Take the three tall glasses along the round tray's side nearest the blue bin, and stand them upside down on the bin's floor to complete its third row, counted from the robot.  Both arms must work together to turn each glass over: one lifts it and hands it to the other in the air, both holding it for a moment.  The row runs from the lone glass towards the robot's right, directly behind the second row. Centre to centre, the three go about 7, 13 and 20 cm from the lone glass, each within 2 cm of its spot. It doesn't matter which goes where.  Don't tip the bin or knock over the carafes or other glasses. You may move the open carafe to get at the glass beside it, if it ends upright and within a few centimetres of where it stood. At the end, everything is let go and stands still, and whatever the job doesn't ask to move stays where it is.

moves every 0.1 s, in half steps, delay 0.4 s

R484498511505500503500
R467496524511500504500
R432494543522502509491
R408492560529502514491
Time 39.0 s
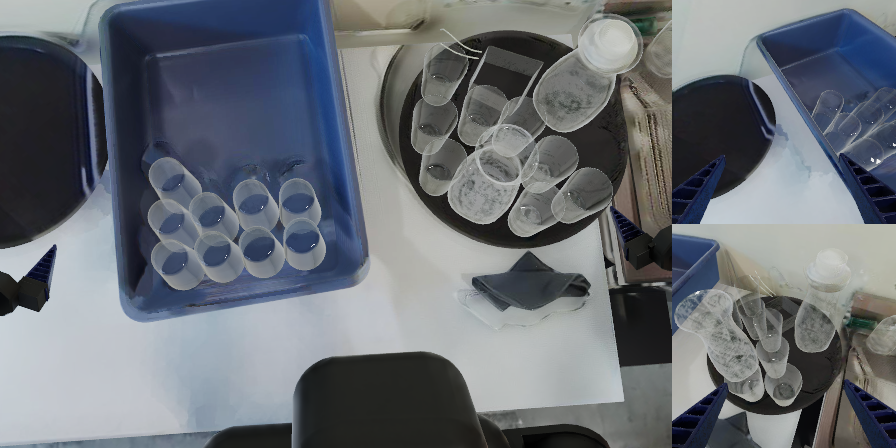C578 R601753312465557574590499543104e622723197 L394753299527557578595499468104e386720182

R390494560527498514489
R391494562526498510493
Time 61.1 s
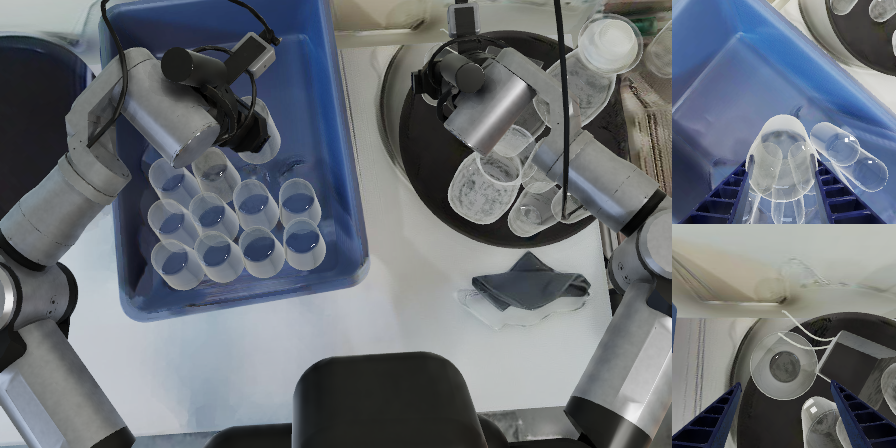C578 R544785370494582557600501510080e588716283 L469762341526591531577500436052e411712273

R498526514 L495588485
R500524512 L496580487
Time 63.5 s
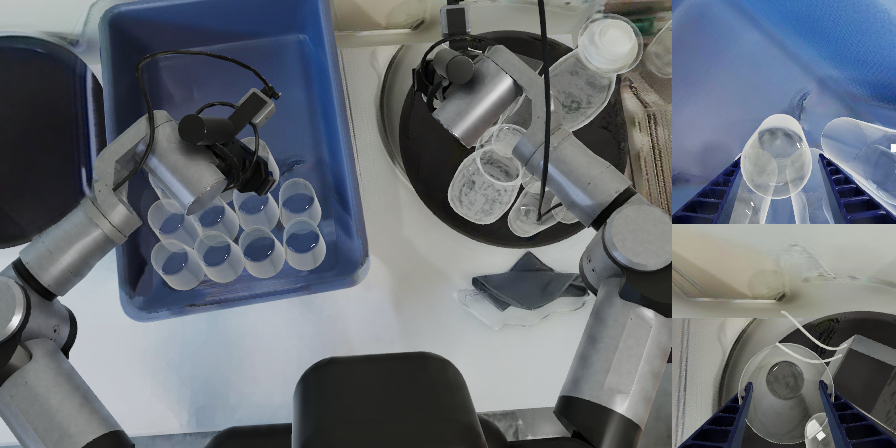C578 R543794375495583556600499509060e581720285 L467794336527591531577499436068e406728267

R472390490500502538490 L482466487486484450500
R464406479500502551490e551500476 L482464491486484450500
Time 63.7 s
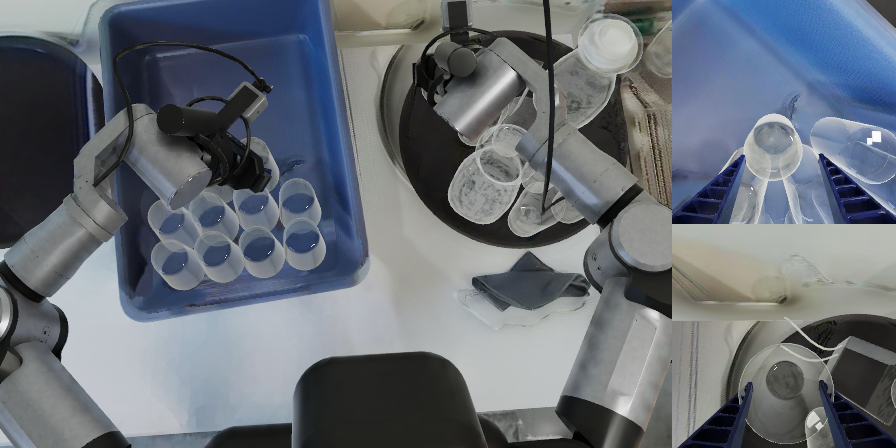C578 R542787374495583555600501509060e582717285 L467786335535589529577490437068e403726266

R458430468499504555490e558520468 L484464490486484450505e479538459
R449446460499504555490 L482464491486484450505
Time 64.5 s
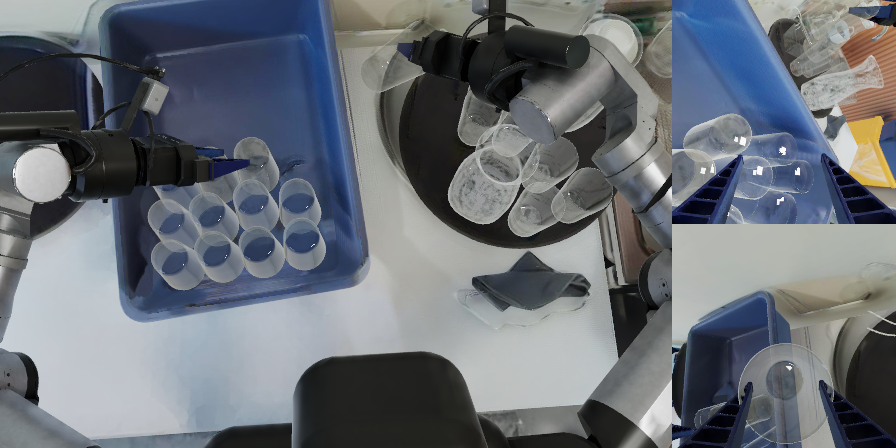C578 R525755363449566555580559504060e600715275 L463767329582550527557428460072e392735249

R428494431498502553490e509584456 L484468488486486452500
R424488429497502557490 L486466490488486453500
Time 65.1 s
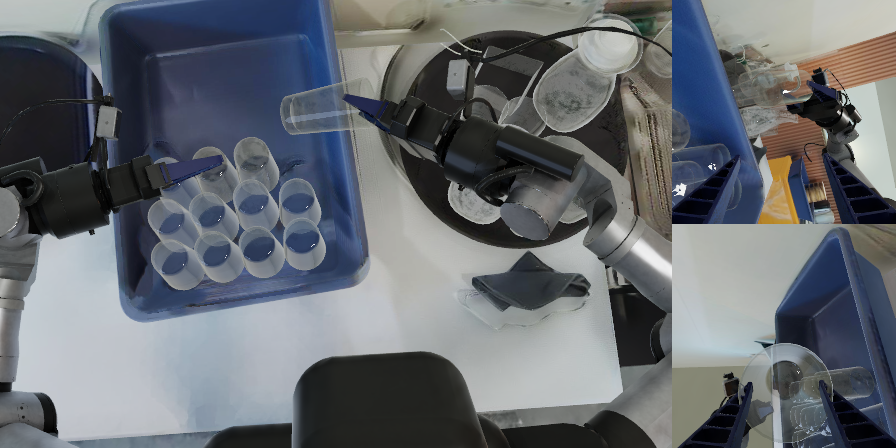C578 R502754343422528556534594499060e608735261 L460756325593504536513403478077e393749237

R488492490500500512490
R497492496 L500496500
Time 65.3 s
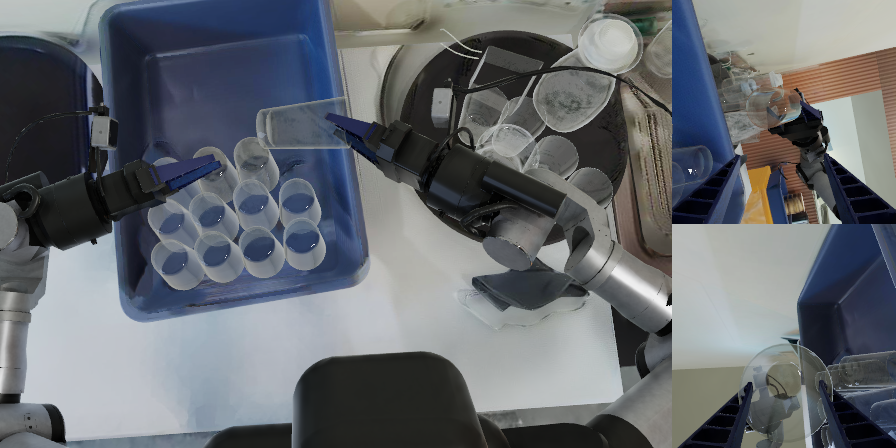C578 R495754336419514556516599498060e606744257 L459754324592495539503402482077e394753235

R503492504e497506496 L500496500
R500492502e493514493 L500496500
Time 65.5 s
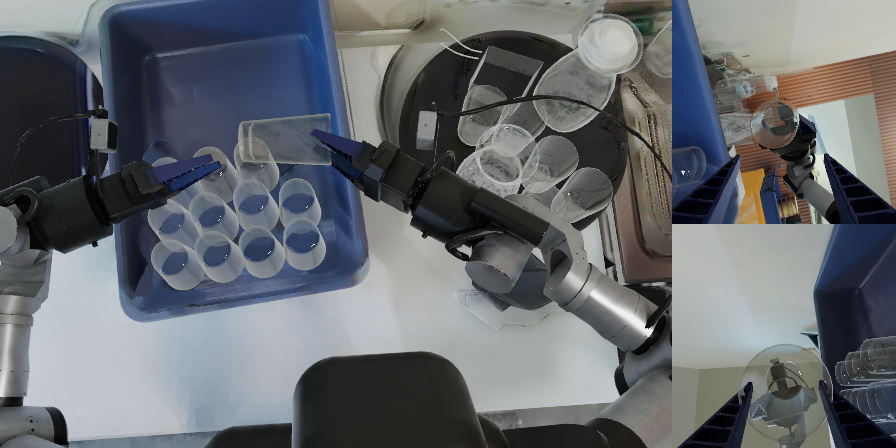C578 R490754331418505557504600497060e603752253 L459753324591493540500402483077e395753234

R502492502
R502494502
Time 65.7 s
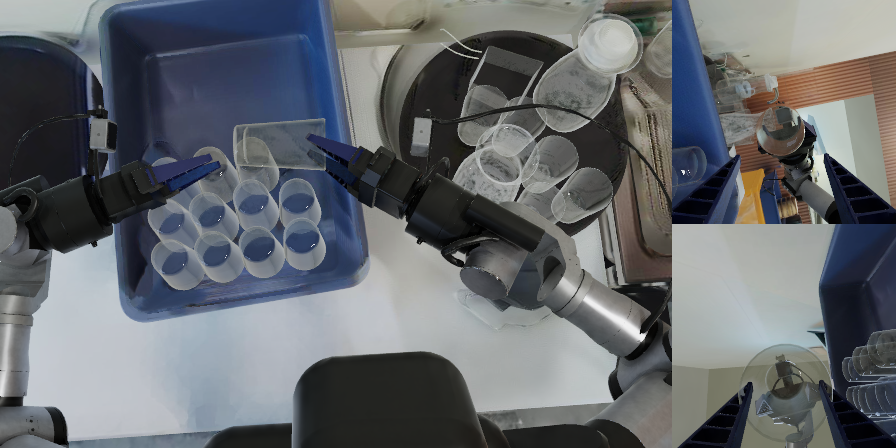C578 R489753330417502556500600496060e602754252 L458754324591493540500402483077e395753234

R500496500
R500496500
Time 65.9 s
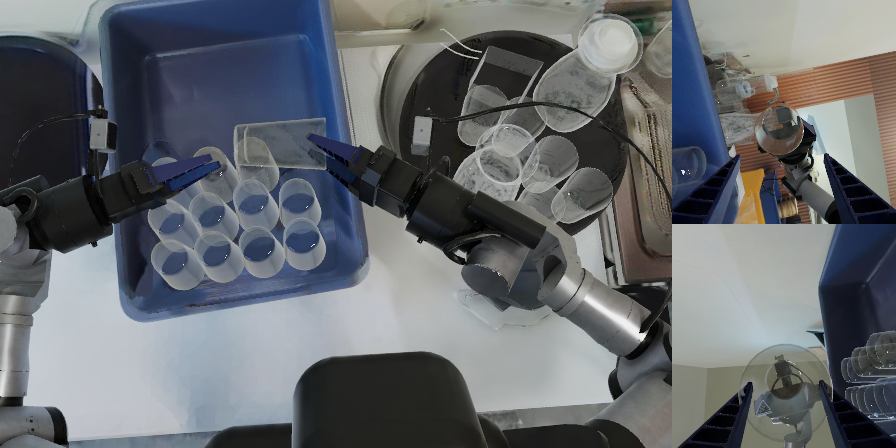C578 R489753330417503556501600496060e602754252 L459753324591493540500402483077e395753234

R500496500
hold
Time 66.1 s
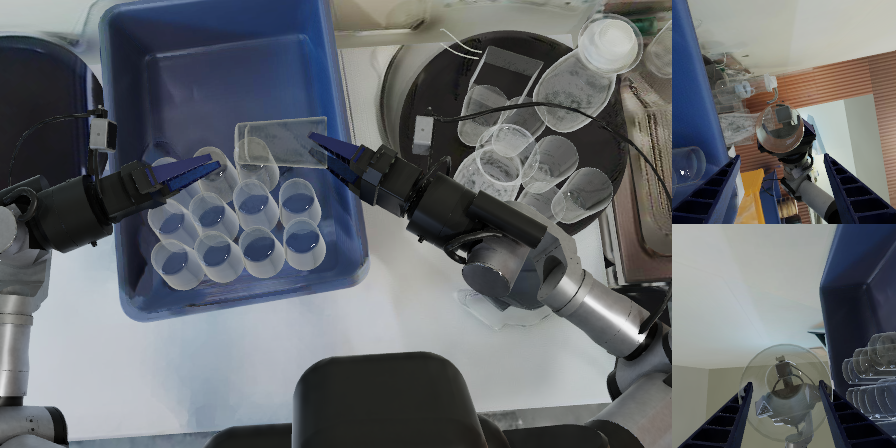C578 R489753331418502556500600497060e602754252 L459753324591493540500402482077e395753234

hold
hold
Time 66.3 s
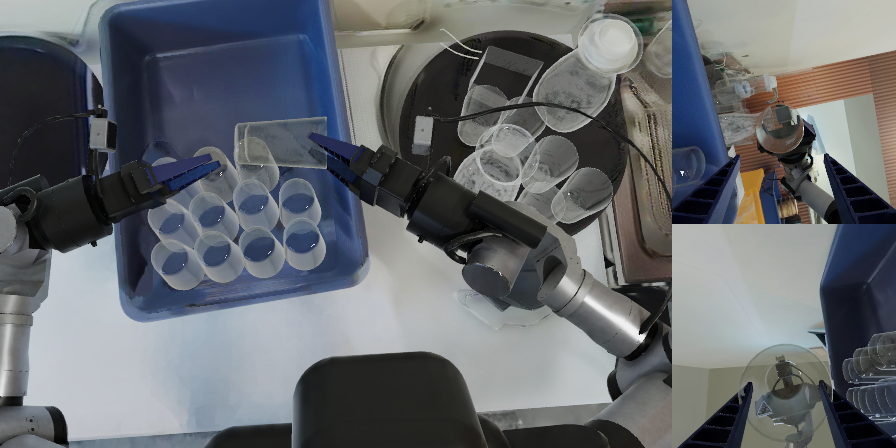C578 R489753331417502556500600497060e602754252 L459753324591493540500402482077e395753234

hold
Re495508495 L515500506
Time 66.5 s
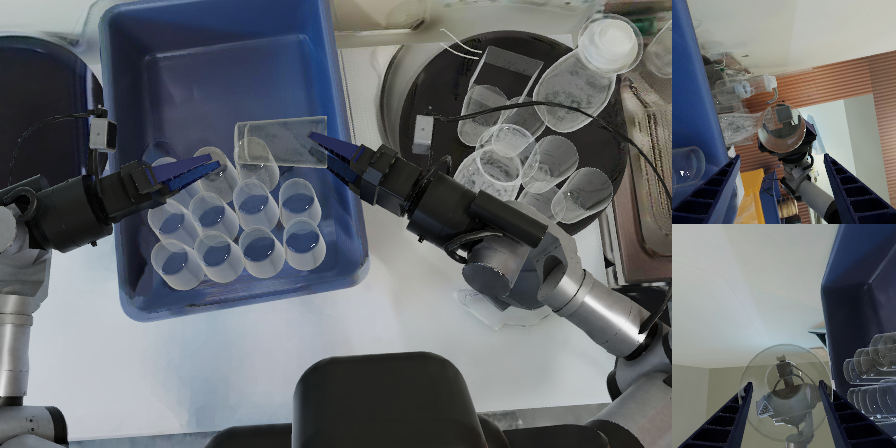C578 R489752331417502556500600497060e602754252 L459753324591493540500402482077e395753234

Re495508495 L530502509500498500500
L543502513
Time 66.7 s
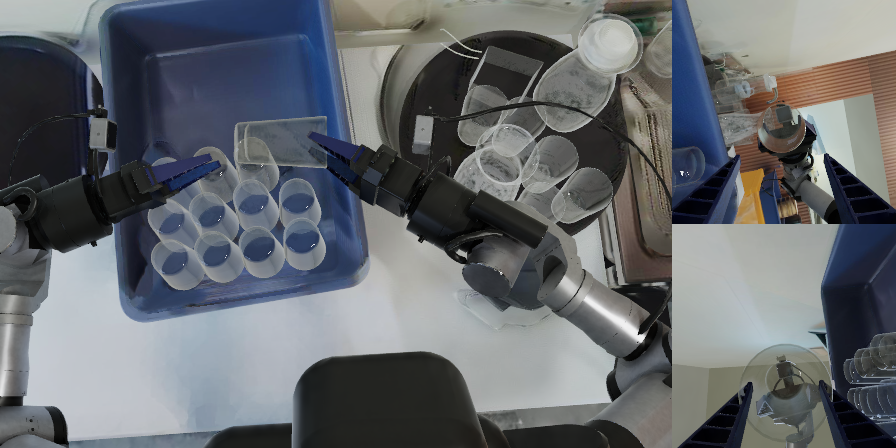C578 R489752331417502556500600497060e602755252 L459753324591493540500402482077e395753234

L547502517498498502500
L545500517
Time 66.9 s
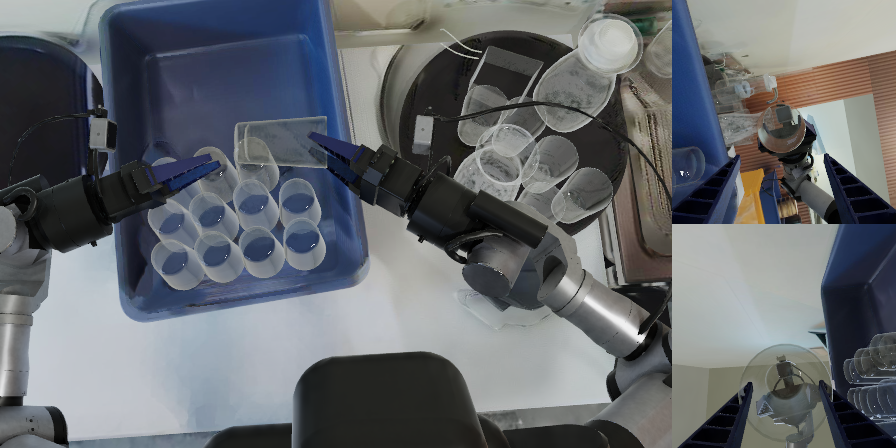C578 R489752331417502556500600497060e602755252 L459753325591493540500402482077e395753234

L541498514
L526500510
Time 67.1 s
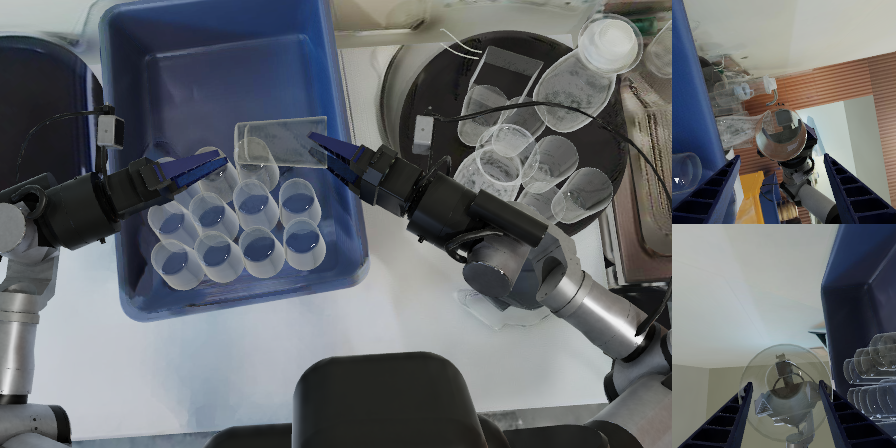C578 R489752331417502556500600497060e602755251 L462753326591493541500402482077e396754235

L517500505
L509502503498500500460
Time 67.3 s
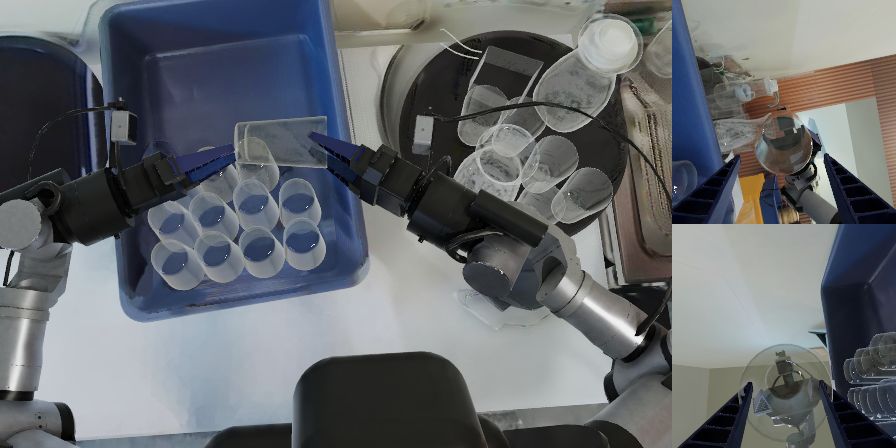C578 R489752331417502556500600497060e602755251 L467753328591494542501402483077e397755236

L504502501500500500460
L500502502500500500460
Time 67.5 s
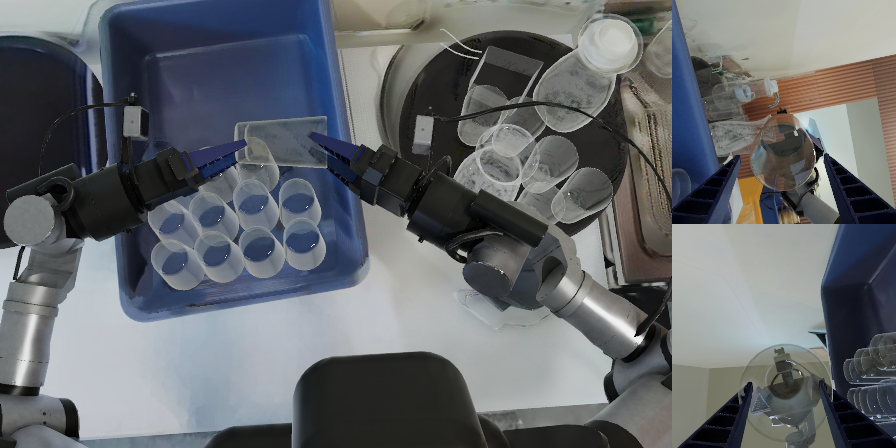C578 R489752331417502556500600497060e602755251 L470753329591494541501402483077e398755237

L500502500500500500460
L500502500500500500460
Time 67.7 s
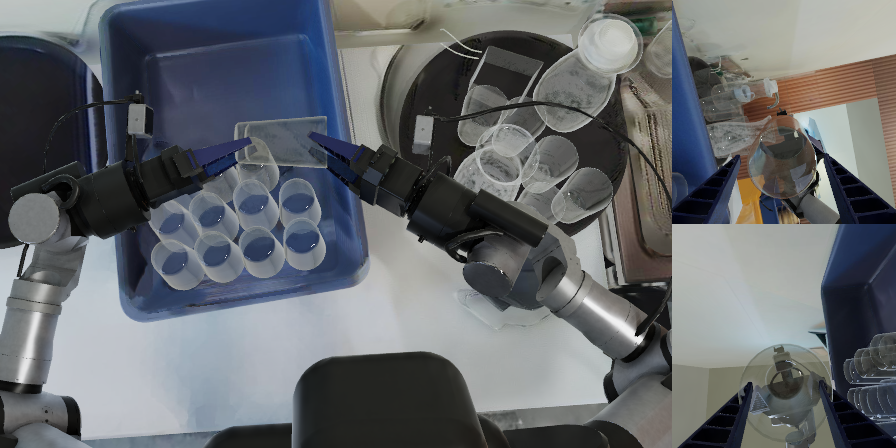C578 R489752331417502556500600497060e602756251 L471752329591494541501401483070e398755238

L500502500500500500460
R500500500500500500525
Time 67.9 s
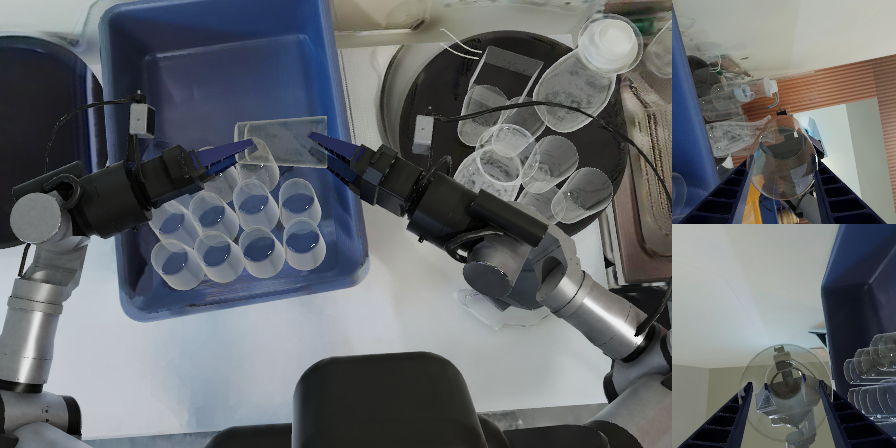C578 R489752331417502556500600497060e602756251 L472752330591494541501401483052e398755238

R500500500500500500525
R515500495500500500521 L496502501501502508490
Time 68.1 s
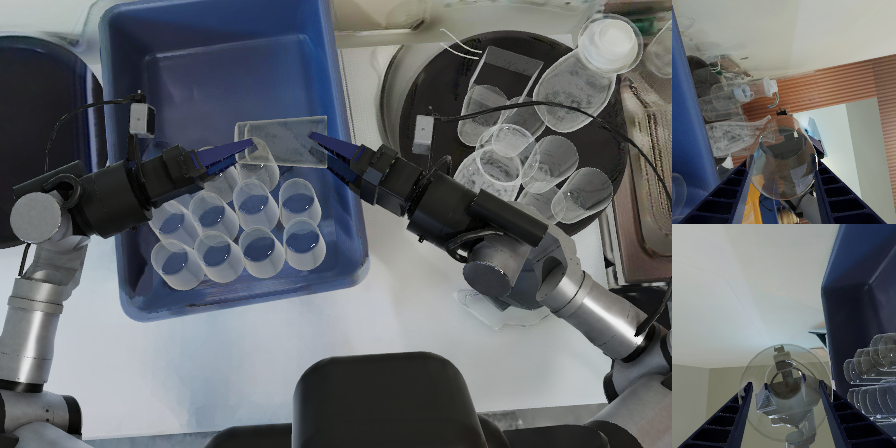C578 R489752331417502556500600497060e602756251 L472752330591494541501401483052e398755238

R529502491 L490502502505504515490
R556502483e555446479 L493500507509508531490
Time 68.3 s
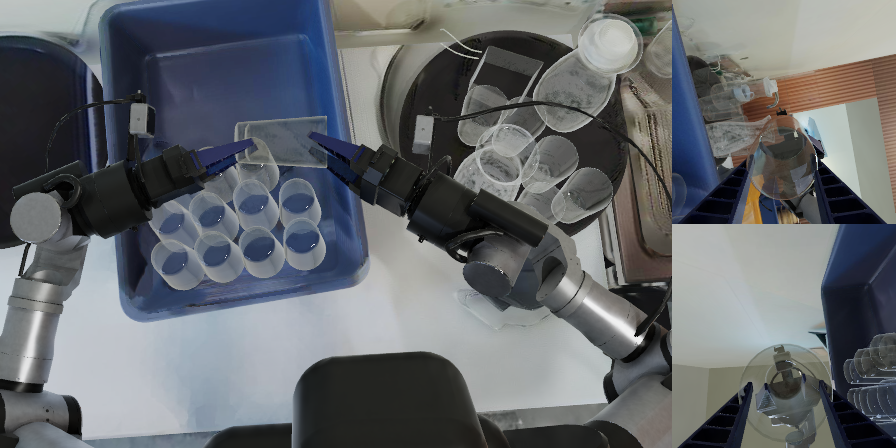C578 R489752331417502556500600497062e602756251 L472753330591494541501401483052e398755238

R569500479499502496500e528506437 L502504510511512543490
R553494487502500500500e504532439 L501502508507508529490
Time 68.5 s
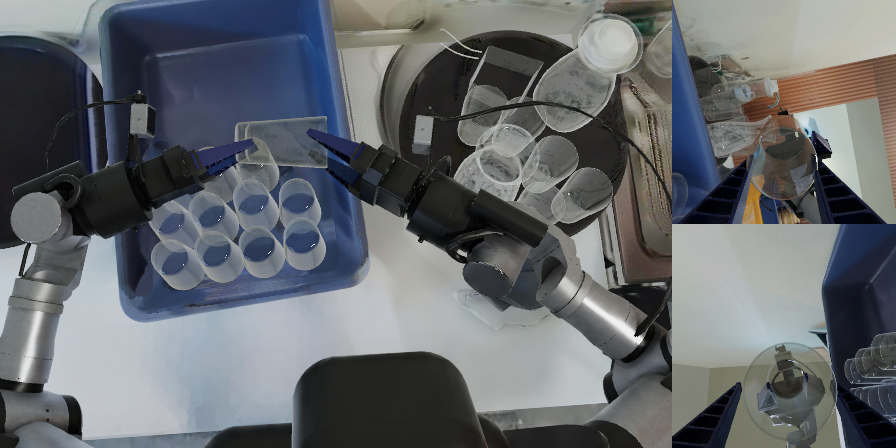C578 R490752330417501556499600497082e602755251 L472753330591495541502402483052e398755239

R557488487 L511500508508508527490
R572478484 L518510511511512541490
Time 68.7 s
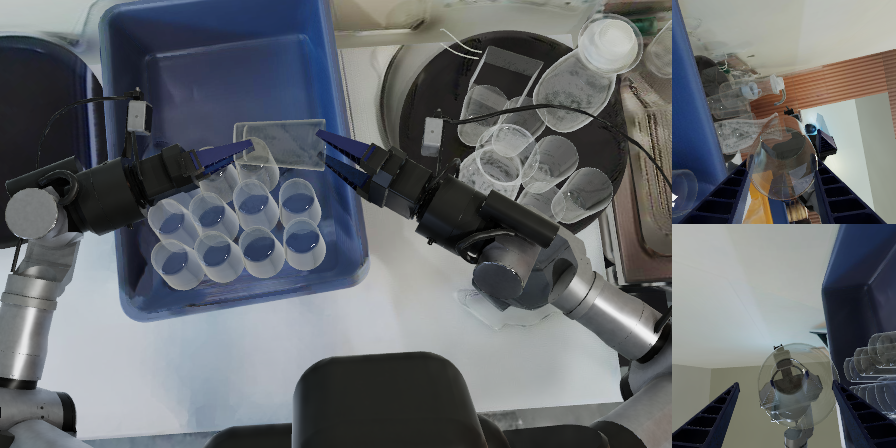C578 R494752329418502557500600497084e606752249 L471754330592501539509402481052e397752240

R561482486 L520500513514514546490
R539490492 L521500515514514548490
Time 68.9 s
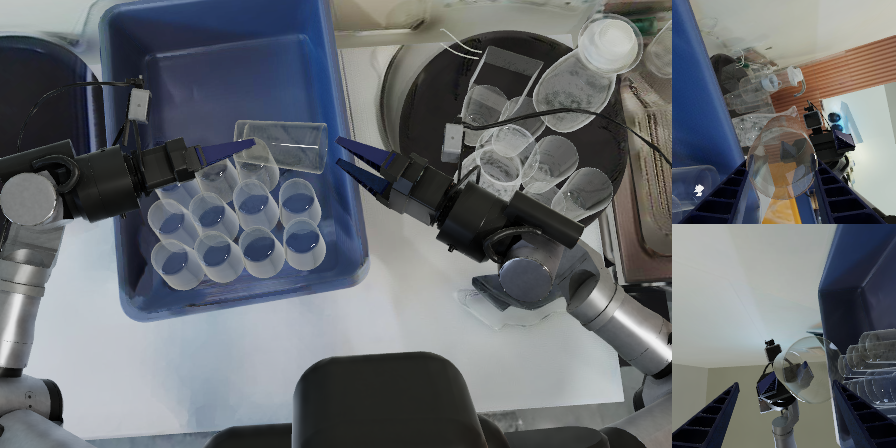C578 R500751327417502556501600497084e609752244 L471754331592513536522405477052e395747244

R517496495 L522504513514516548490
R508502499 L523500515514516546490
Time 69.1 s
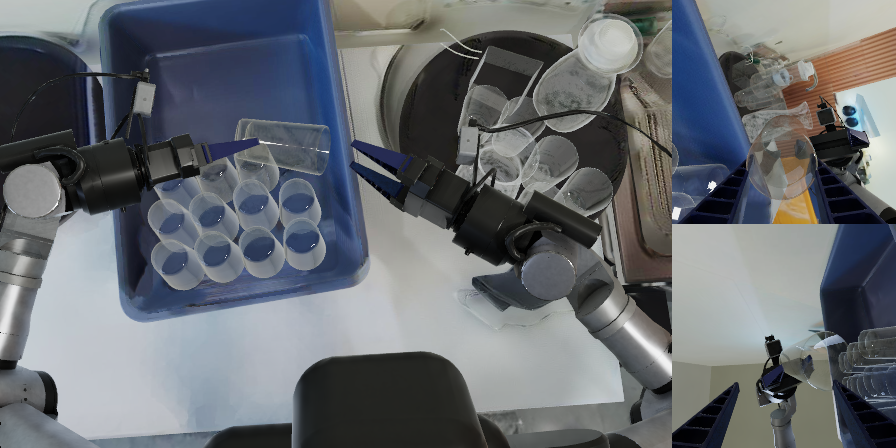C578 R506749325417501556500600497084e610754238 L472756332591523534532409474052e394743247

L521502515514514546490
L519502517514514546490
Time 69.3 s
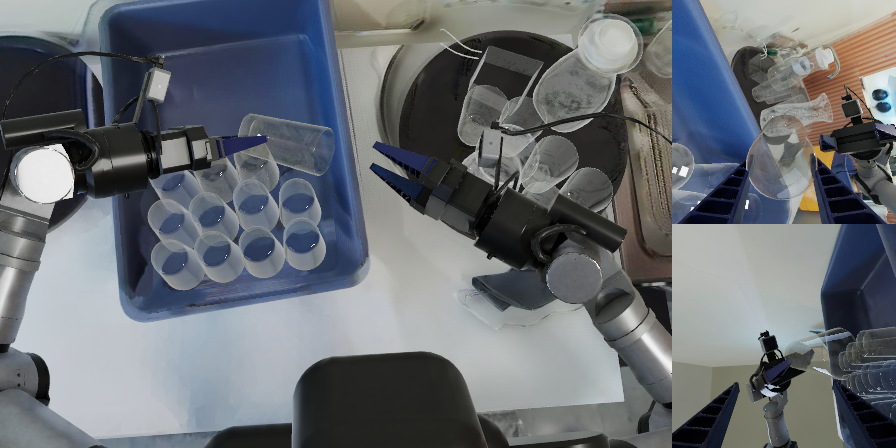C578 R511748324417501556500600497084e611754234 L474757333588537531546417468052e394736252

L523502515514514546490
L523502517514514546490
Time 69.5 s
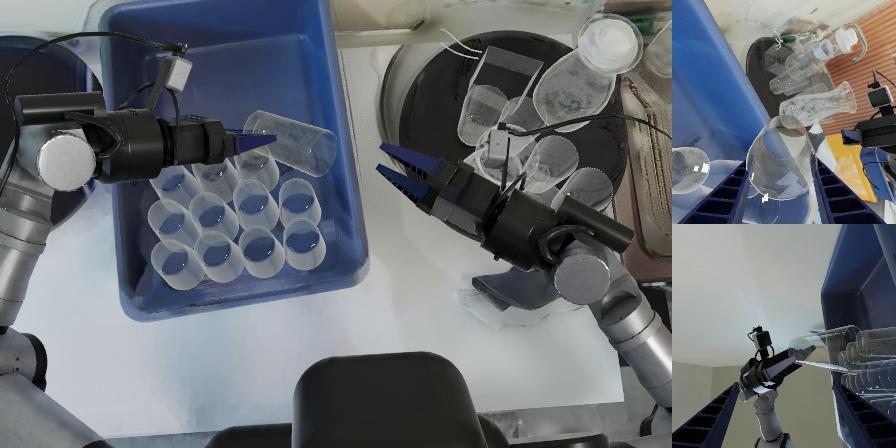C578 R512747324418501557500600498084e612753233 L476758334581551528558428461052e396731257

L521502515514514548490
L521502517514514548490
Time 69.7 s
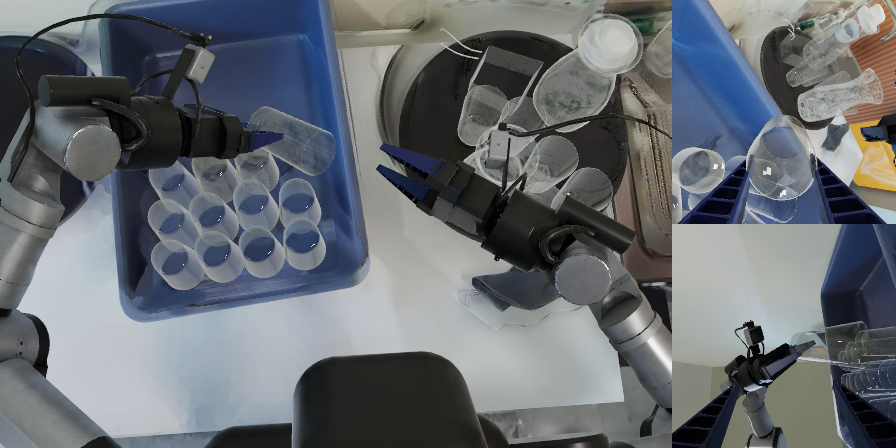C578 R513747324418501557500600498084e612753233 L477760336573563527568441455052e399725262

L519502517514514546490
L519502515513512542490
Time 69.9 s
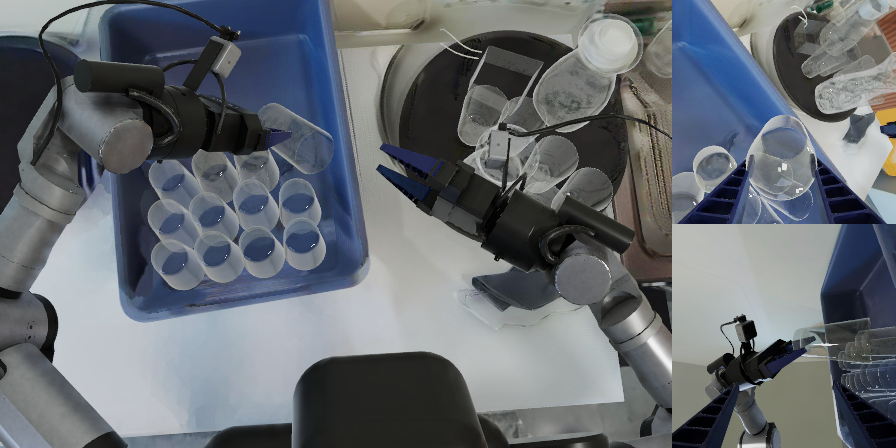C578 R513747323417501556500600498084e612753233 L479761338562574526574456449052e404720267

L512500512509508531490
L510498509505506519490e537494516
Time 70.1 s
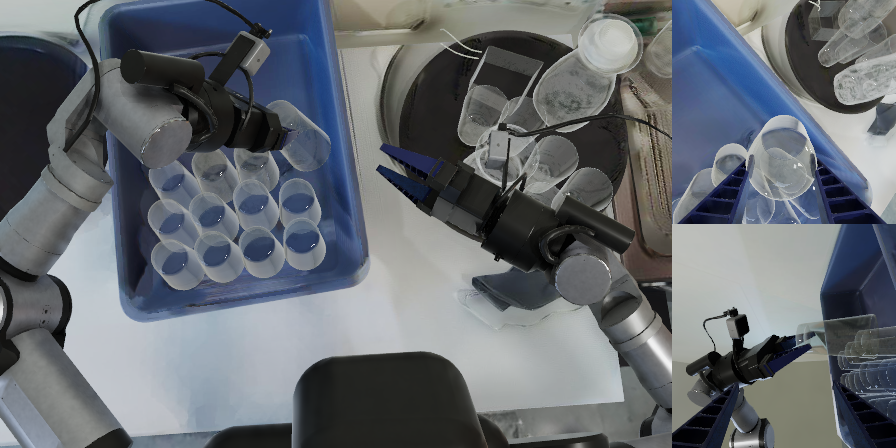C578 R513747323417501556500600498084e612753233 L481762339549583527578472444052e410716272

L501498506504502510490e517502507
L502496502
